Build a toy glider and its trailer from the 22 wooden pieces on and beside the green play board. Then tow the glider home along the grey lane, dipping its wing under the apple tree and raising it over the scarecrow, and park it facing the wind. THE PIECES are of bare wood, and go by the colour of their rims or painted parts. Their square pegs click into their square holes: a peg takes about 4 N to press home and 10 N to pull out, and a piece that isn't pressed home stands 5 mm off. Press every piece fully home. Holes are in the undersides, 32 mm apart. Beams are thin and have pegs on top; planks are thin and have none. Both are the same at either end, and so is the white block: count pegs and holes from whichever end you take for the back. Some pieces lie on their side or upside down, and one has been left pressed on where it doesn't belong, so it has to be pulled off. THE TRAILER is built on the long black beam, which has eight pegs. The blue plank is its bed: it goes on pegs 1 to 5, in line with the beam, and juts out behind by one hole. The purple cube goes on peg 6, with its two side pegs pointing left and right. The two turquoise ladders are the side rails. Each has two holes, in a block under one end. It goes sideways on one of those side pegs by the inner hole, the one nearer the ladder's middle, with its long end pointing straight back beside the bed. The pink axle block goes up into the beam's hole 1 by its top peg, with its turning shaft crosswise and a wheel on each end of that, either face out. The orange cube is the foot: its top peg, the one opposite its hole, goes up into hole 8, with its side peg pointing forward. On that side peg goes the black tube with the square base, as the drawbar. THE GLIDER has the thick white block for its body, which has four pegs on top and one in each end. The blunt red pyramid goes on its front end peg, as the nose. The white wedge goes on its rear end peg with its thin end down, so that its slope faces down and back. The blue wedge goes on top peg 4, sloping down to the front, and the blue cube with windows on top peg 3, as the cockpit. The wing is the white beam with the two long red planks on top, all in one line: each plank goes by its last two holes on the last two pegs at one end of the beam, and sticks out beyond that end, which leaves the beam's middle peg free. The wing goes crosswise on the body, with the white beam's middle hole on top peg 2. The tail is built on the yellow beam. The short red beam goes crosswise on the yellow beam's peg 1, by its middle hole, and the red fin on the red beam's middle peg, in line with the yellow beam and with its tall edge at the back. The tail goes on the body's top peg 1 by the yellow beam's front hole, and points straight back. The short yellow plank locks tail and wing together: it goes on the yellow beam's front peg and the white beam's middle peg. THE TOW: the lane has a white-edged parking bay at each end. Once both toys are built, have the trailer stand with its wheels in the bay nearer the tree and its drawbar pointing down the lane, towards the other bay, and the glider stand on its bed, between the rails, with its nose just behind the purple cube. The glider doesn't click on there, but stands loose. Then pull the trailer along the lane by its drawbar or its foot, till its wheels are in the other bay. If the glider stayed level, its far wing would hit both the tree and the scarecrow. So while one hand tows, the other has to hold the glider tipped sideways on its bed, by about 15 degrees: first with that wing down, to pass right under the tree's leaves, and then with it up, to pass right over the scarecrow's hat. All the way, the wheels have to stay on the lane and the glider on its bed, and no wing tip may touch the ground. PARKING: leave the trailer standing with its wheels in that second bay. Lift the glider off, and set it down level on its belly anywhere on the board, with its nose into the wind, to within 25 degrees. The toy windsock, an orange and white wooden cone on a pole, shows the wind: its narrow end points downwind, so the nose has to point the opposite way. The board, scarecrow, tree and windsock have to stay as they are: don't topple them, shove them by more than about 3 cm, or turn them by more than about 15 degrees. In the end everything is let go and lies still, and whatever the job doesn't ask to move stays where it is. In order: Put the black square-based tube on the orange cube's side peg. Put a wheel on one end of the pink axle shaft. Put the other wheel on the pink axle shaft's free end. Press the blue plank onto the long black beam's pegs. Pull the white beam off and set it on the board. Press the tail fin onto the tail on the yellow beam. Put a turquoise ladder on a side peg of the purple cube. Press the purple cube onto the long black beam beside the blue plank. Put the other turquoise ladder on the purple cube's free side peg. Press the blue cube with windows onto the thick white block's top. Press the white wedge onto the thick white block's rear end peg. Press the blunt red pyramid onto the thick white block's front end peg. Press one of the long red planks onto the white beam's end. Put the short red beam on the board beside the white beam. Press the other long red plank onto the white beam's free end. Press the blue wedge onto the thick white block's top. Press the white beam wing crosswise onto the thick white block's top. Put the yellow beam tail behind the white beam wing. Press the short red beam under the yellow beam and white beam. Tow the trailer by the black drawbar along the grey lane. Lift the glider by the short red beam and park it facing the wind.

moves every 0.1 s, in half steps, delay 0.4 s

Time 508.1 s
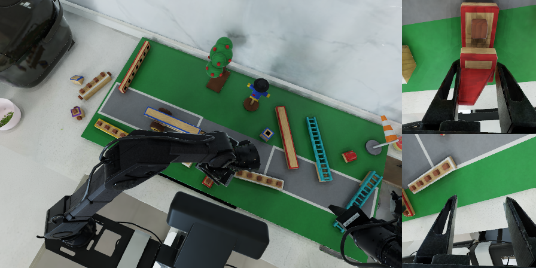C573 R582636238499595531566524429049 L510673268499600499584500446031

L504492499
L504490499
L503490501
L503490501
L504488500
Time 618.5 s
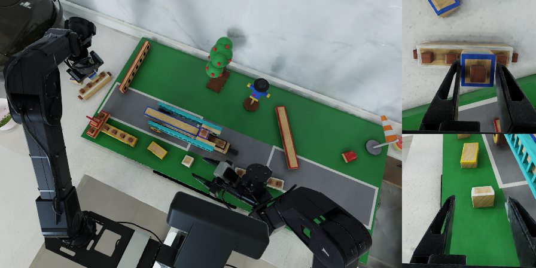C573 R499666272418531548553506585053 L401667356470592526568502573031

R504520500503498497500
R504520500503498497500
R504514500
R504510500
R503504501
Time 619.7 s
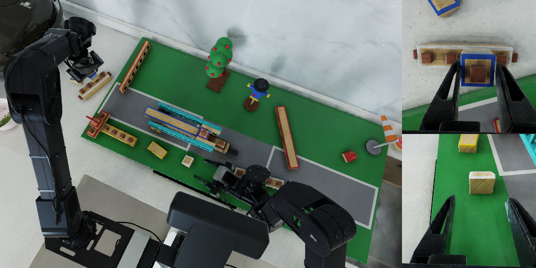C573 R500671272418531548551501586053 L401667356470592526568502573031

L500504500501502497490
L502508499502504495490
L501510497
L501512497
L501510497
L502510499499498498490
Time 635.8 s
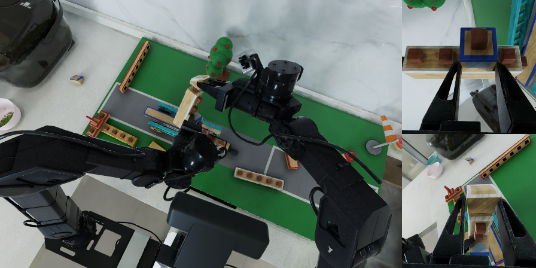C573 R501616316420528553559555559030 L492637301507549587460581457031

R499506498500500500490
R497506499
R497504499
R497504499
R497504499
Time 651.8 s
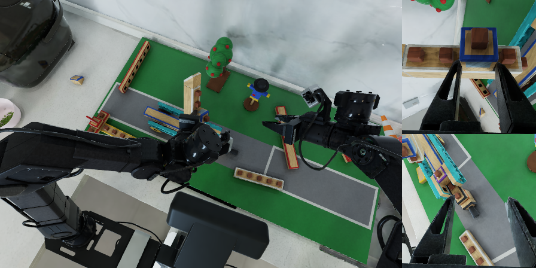C573 R550634298438563546578543546053 L497634302516557581498582443031

R545522489492502490500 L501492508495494487490
R556526485491500486500 L503492507492490479490
R573530483490504485500 L505492509492488478490
R548520491494504489500 L503492507494492485490
R545520489494502489500 L503494507493494486490
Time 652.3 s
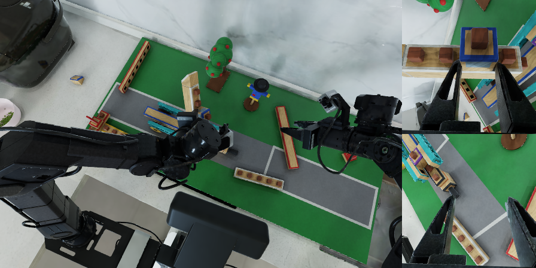C573 R562637294446572543583536543053 L498633302520560577513577437031

R556524485493500486500 L502494506490492480490
R572530482490504485500 L503490507492490478490
R547522489492504490500 L501492508495492487490
R545520489492502490500 L501494508495492487490
R557524487493500486500 L505494507490492480490
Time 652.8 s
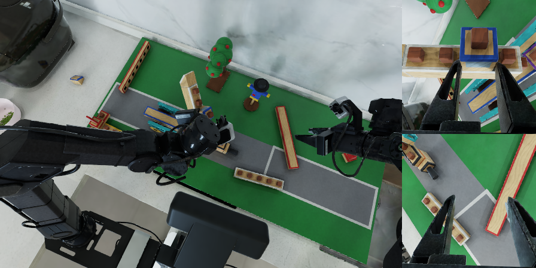C573 R575642290454580539587530540053 L499632302525562574528569433031

R573530483490504485500 L505492509489490476490
R547522489493504492500 L501492508494492485490
R545522489495502491500 L503490507496492484490
R556526485493500486500 L505492507492492479490
R572532482489504483500 L505492507490490478490
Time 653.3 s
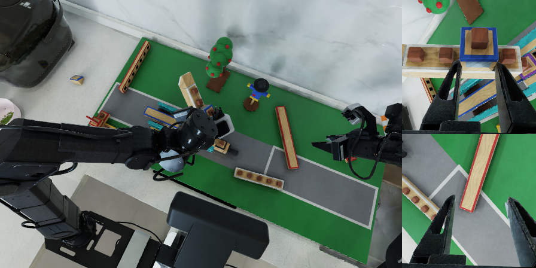C573 R590648286465588533591522535053 L501632303530564571543557430031

R547522489492502490500 L499494509495492487490
R545522489495502491500 L500496506495494487490
R557526487493502488500 L505494507490492480490
R570534482490502485500 L503494507490490478490
R544526488492502490500 L500496506495492487490
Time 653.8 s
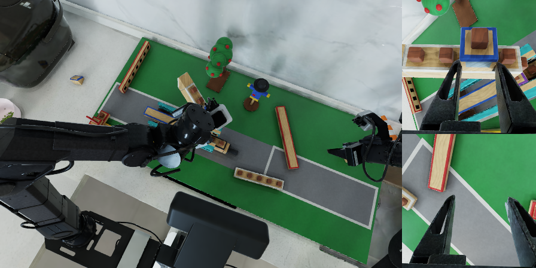C573 R602653283474592528593516533053 L503630303535564569554547430031

R543526488495502491500 L500496506494494485490
R551528487493500488500 L504496505490492480490
R559530486493502486500 L503494507490490480490
R540526492495502491500 L500494506495494487490
R529522493496502495500 L500494506494494485490
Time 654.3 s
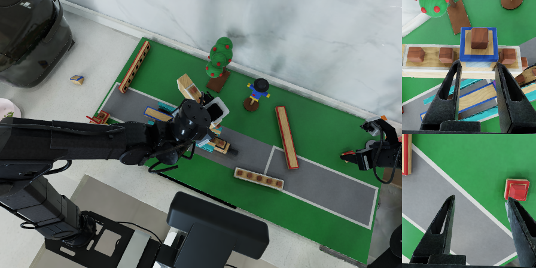C573 R615658279485596522595507531053 L504629303542563566565530430031

R526520496496500495500 L502496506491492482490
R526522496496500495500 L503494507492492484490
R520520497496500495500 L500496506495494487490
R516516496 L500496506496494491490
R508508499 L503494507490490480490
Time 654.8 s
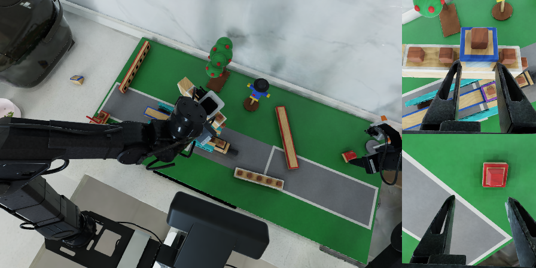C573 R624663277492598519595502530053 L506629304547561564571517432031

R506506500 L507492508486488469490
R503504501 L507492508485486467490
R502506499 L505494507486486469490
R502504499 L505494507488490474490
L502496506490492480490
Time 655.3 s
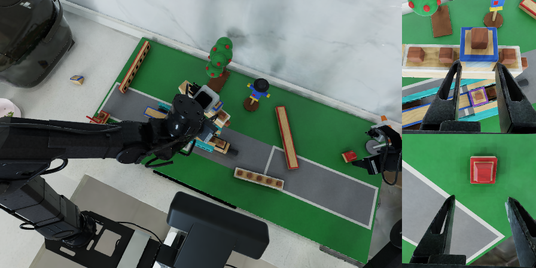C573 R626665276494598517596501529053 L508627304554557562578495437031

L500496506496494489490
L498498505
L498498505
L498498505
L498498505
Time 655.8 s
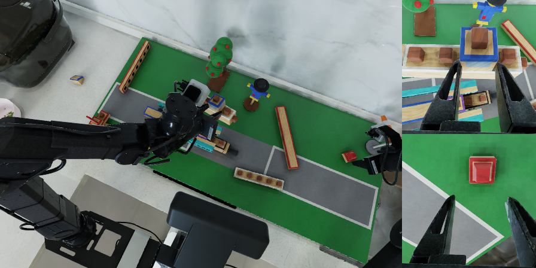C573 R627665277494598517595500530053 L509627304559553561579477443031

L498498505
L497498503
hold
hold
hold
hold
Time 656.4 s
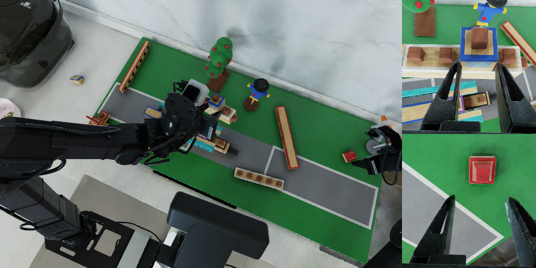C573 R627666276494598517595500530053 L509627305559553562580477444031

R497514510502500499500
R496528517
R493540515502500499500
R491542516
R492534512
R493528509
R494518507
R493510505
R495504504502500499460
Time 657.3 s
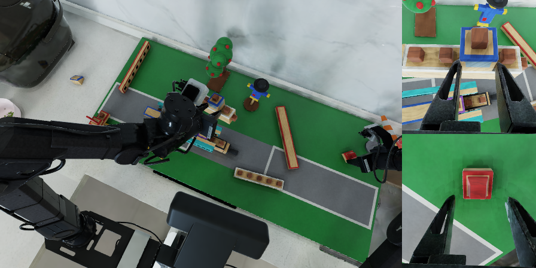C573 R627674279496598519595499530053 L509627305559552562580477444031

R494502502502500499460
R494498500500500500461
R494496502500500500470
R495496504500500500470
R495496504500500500470
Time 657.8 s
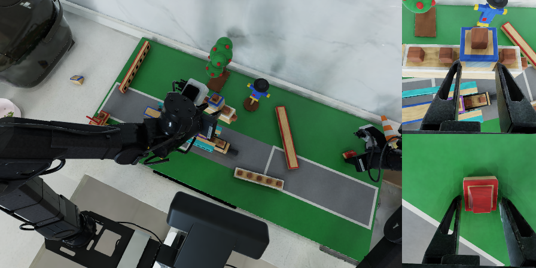C573 R627677280496598519595498530031 L509627305559552562580477444031

R482472504504498505490
R472446506509496507490
R453438511519492510490
R438446512522490513490
R434462506518490515490
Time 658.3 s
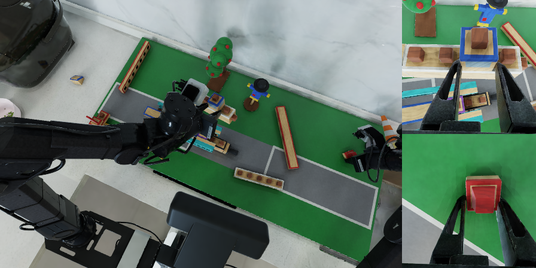C573 R626676279494598518595500530031 L509627305559552562580477444031

R435468503518490515490
R433468504521488516490
R436468505520490514490
R436468507520490514490
R432468506522488518490
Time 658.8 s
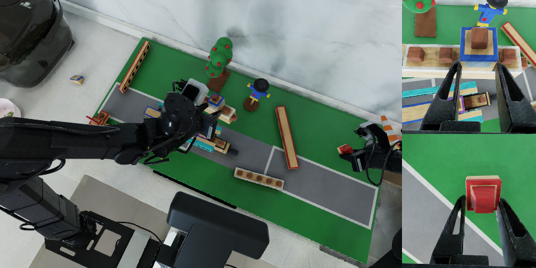C573 R610664282480591535592506538031 L509627305559552562580477444031

R439470504521490516490
R439472504520492514490
R434470506521490516490
R436472505519488516490
R437470504521490516490
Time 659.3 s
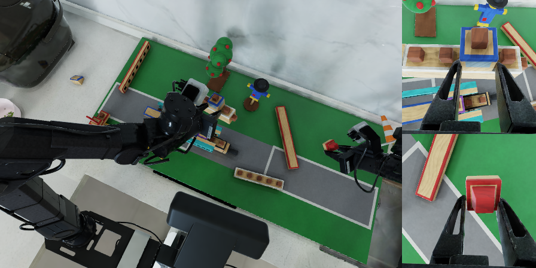C573 R596657284466581547588510547031 L509627305559552562580477444031

R433470504523490515490
R437472502520490514490
R437472504520488514490
R434470506521488516490
R437472504518490515490
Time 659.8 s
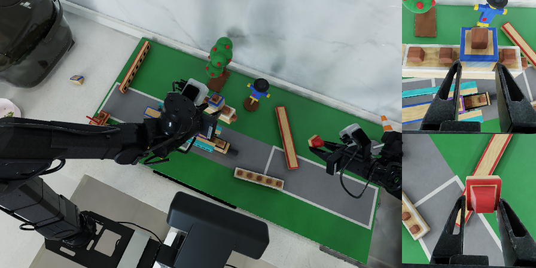C573 R581650286452566558582512555031 L509627305559552562580477444031

R437472502521490516490
R433470504523488517490
R445478501518490513490
R443478502518490513490
R436472505521490516490
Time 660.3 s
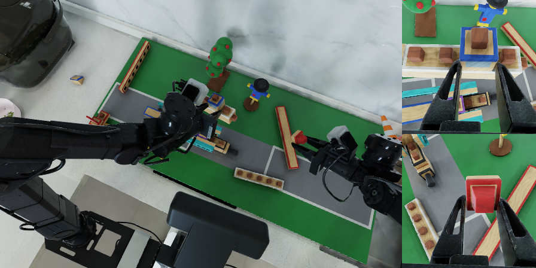C573 R566643288439548563576512564031 L509627305559552562580477444031

R448478503517490511490
R448482503517490511490
R438480506518490515490
R444486504515490511490
R448488504513492512490
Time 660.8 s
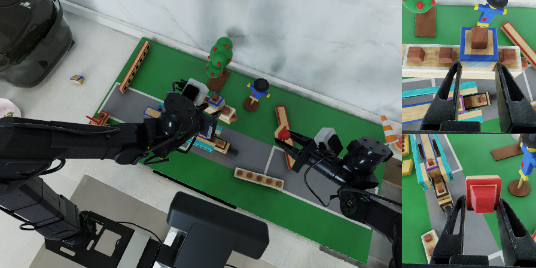C573 R550636289429528565569509572031 L509627305559552562580477444031

R452486507513492512490
R451490506512492508490
R462492506509494507490
R474494504507496506490
R479500508
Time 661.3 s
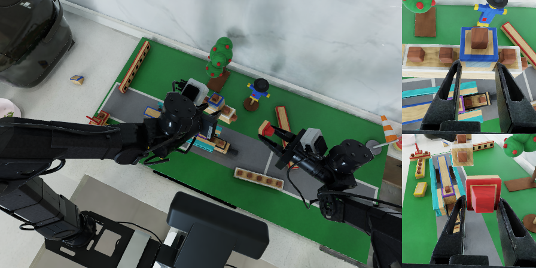C573 R537630291422511562563506578031 L509627305559552562580477444031

R482502509503498503490
R482502509
R485502510
R485498510503500501490
R486498507
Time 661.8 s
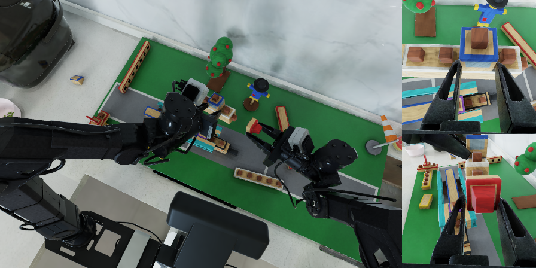C573 R532629292420505560560505580031 L509627305559552562580477444031

R486500507501498504490
R489500506
R495502504
hold
hold
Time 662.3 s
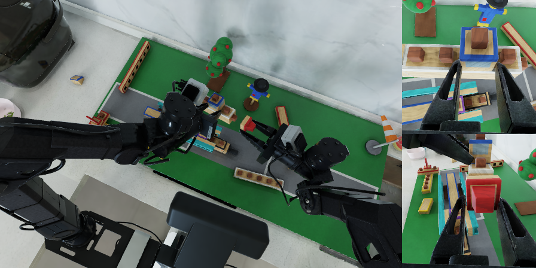C573 R528629294420503560560504580031 L509627305559552562580477444031

hold
R496504506497500499490
R492508507495500498490
R488508509
R486506509
R488506507
R489506506
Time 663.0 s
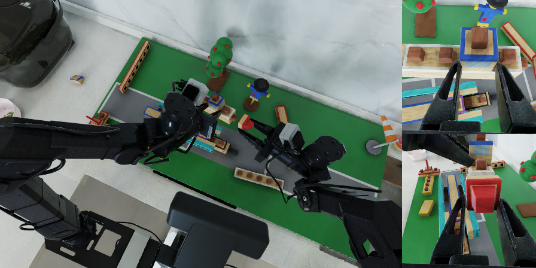C573 R527630295420504559560506580031 L509627305559552562580477444031

R491504505
R493504505
R493504505
R493504505
R493502505
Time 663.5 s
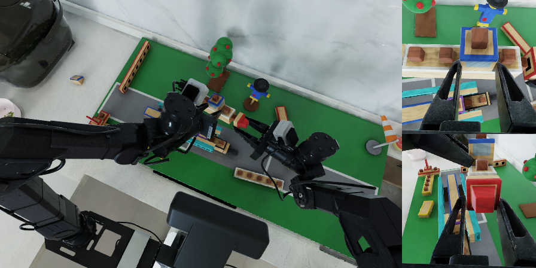C573 R524631296420505559560506580031 L509627305559552562580477444031

R494502502
hold
hold
hold
R496502500 L505498496500502500490
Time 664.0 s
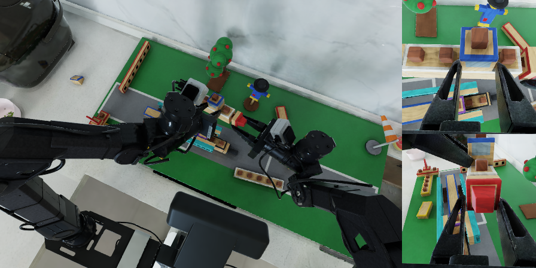C573 R524631297420505560560506580031 L509627305558552562580477444031

R492504501 L508494493499504498490
R492504501 L508494493
R490504502 L512492491499504496490
R488506502498498501490 L515490490500506494490
R487506500 L517490487500508494490
R487508500 L520490484500508494490
R489508498 L518492485498508494490
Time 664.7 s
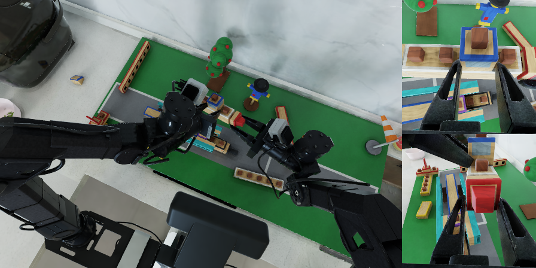C573 R523632298420505560560506580031 L508627305558553562580477444031

R489508498 L520492484498508494490
R489508498 L520492484498508494490
R489508498 L520490484498508494490
R490506497 L520488484499508492490
R492506496 L520488484499508492490
R492506496 L522490483499510492490
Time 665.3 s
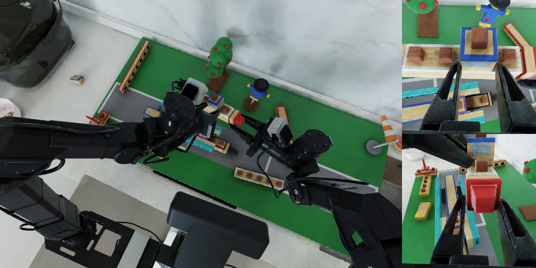C573 R522632298420505560560506580031 L508627306557553562580478445031

R492506496 L522490483498510494490
R492506496 L518490485498508494490
R495506498 L517490487500506494490
R495506498 L517490487500506494490
R495506498 L516490485500506494490
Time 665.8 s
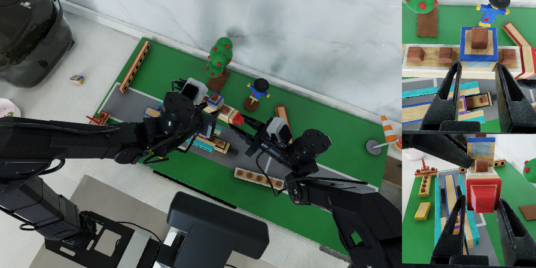C573 R522632298420505560560506580031 L509627305558553562580477444031

R495506498 L517490487500506494490
R495506498 L517490487500506494490
R495506498 L516490485500506494490
R495506498 L516490485500506494490
R495506498 L517490487498506494490
R495506498 L517490487498506494490
R495506498 L517490487500506494490
R495506498 L517490487500506494490
R495506498 L516490485500506494490
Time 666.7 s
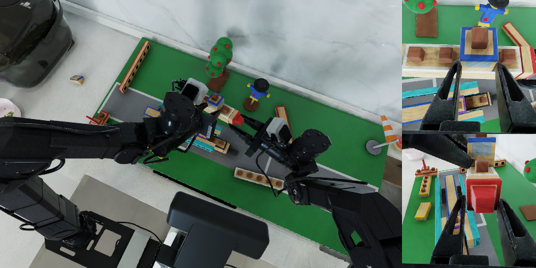C573 R522632298420505560560506580031 L509627305558553562580477444031

R497504499 L506496493499504498490
R500502500502500499490 L494504502500500504490
R500502500502500499520 L496504501
R503500501502500499519
R504498500500500500515
R507496502 L496502506
R510496503 L498502505
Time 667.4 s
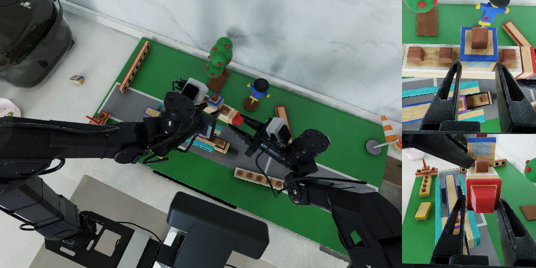C573 R521633298420505559560506580040 L509627305559554561579477444031

R510496503 L497502503
R507496502 L497502503
R526494484
R546494468
R565502463493510494500
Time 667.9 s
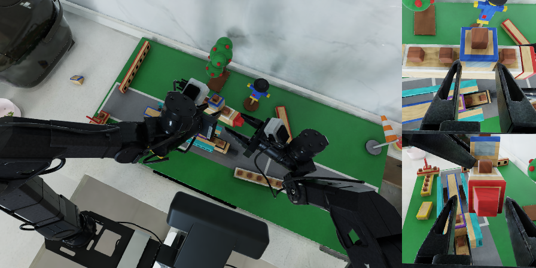C573 R521633298419505559559506580048 L509627305559554561579477443031

R570510463486516490500
R551508470488512492500
R548512475486516490500 L478512500503496503490
R554520473480522486500 L460522500508492505490
R556518473479524484500 L439530497511488511490
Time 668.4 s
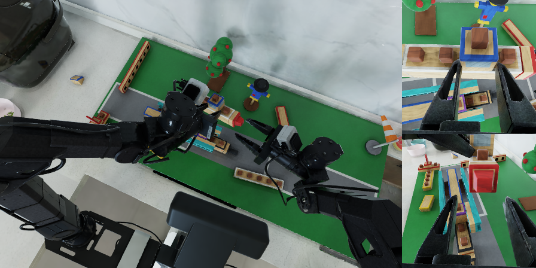C573 R531633291422509561562508578048 L509627305558554561579478443031

R550516475480520486500 L429530499511486513490
R537514480483516489500 L442522498508488510490
R536516482485516489500 L442522500508488510490
R539518479485516489500 L436526500511486511490
R538516482486516490500 L438526500508488510490
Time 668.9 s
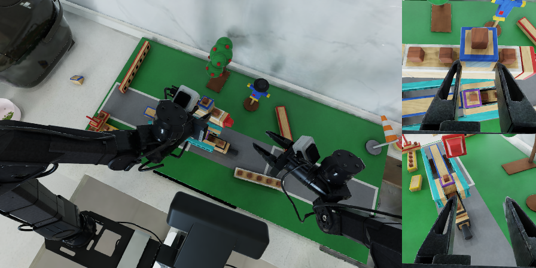C573 R542637286434527570574512566048 L499632305550552569584487448031

R540520481482518487505 L441534496506490511490
R545526477480520486505 L438538500509486512490
R534518483486514490500 L454532498506490511490
R536522482485516489500 L476532498500496506490
R545532479479522484500 L489532500
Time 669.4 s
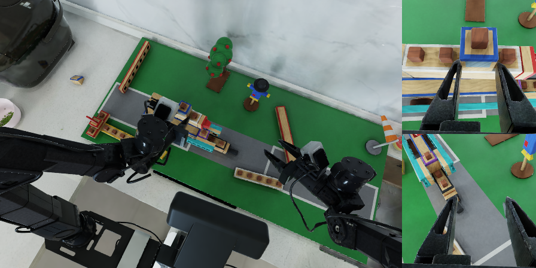C573 R551642281448543573584512553050 L485637305539550577590498456031

R552538474477524483500 L492522501
R552542474477524485500 L496512500
R552548474475524486500 L498504501
R548550475475524486500
R532534484484516491500
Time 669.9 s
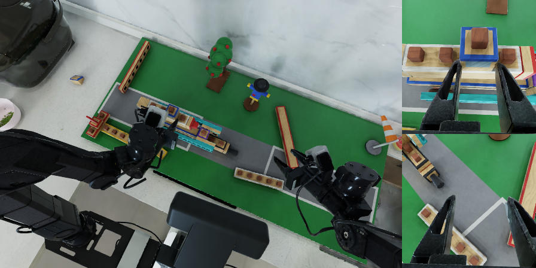C573 R561649277466561572593509536052 L478644305532550580592504461031

R523532487487510494500
R527534488486512492500
R526536488486512492500
R522530492490510495500
R515518494493506498500
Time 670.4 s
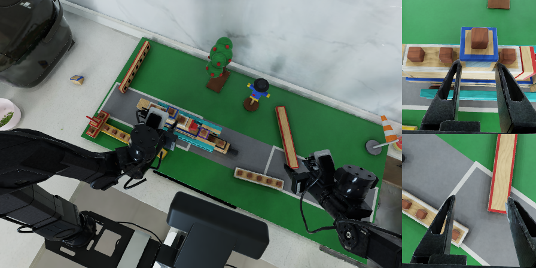C573 R571659272485575565598503520052 L478645305532551580592504461031

R511516496495506498500
R510516498495506498500
R511518500495506498500
R511516500495506498500
R511516500497506497500
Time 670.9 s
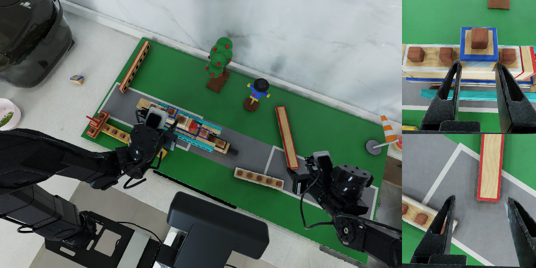C573 R575664271491579561599500514052 L478645305532551580592504461031

R511516500497506497500
R508512499
R504508499
R504504499
R504504499
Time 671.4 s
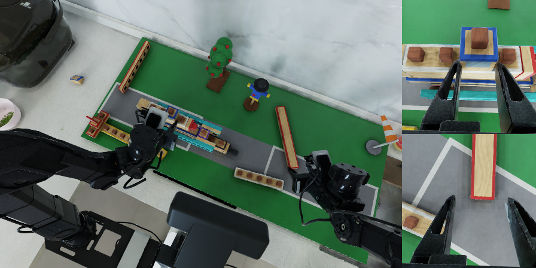C573 R577667271495581559599498510052 L478645305532550580592504461031

R504502499
R504502499
R504502499
hold
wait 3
L502508499
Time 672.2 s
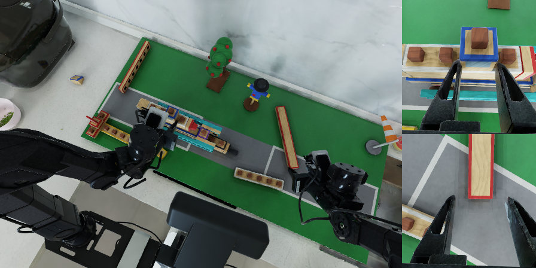C573 R577668271496581558600498510052 L478645305532550580592503461031

L502518499502502499490
L500524500
L499528498
L499520498
L500516500
L500516500
L500514500
L499512498
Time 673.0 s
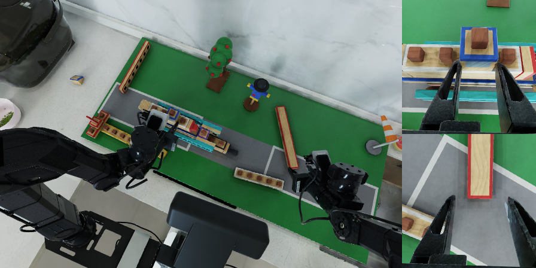C573 R577668271496581558600498509052 L478648305533549580592503460031

L499512498
L500508500
L500506500
hold
hold
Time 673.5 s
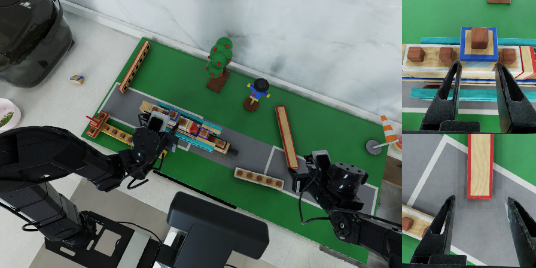C573 R577668271496581558600498509052 L478651305533549581592503460031

hold
hold
L500502500501500502519
L500502500501500502519
L500500500500500500516
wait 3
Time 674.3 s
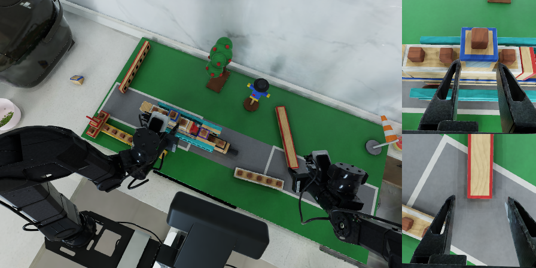C573 R577668271496581558600498509052 L478651305533549581592503460047

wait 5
R499512509
R496524518
R496534525497500499500
R497534527
R494526524
R494522519
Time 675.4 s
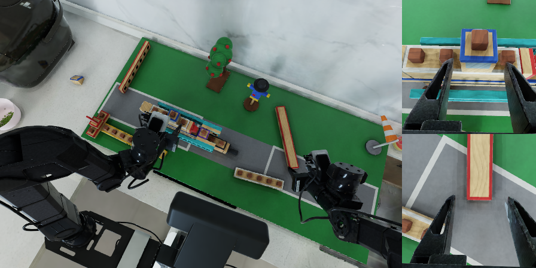C573 R578670272496581558600498509052 L478651305533549581592503460049

R494514513
R495508508
R494502507500498500460
R496498506500498500460
R495498504500500500462
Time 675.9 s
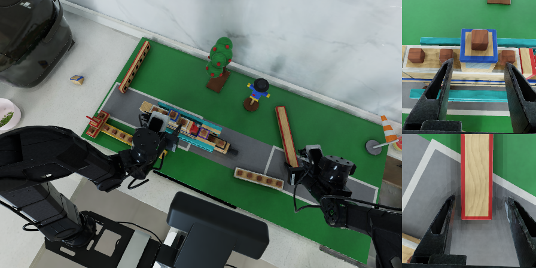C573 R578677277497582557600498508052 L478651305533549581592503460049

R494498502500500500469
R496498501500498500469
R496498501500498500469
R495470498500496500490 L491488482
R492442495500494500490 L483476461
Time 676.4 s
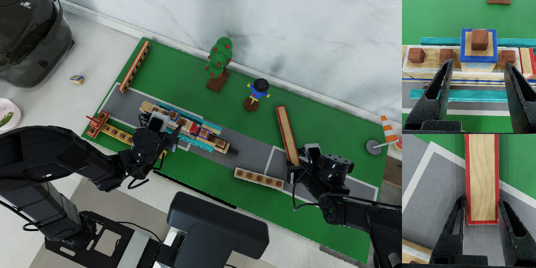C573 R578677277498582557600497508031 L478651305533549581592503460049

R486424486502486499490 L481474467496504500500
R481418484504482499490 L482480479492508501500
R480422475501482497490 L479480489491506504500
R477426472500478500490 L479480495491504504500
R474426471500476500490 L478480500490504502500
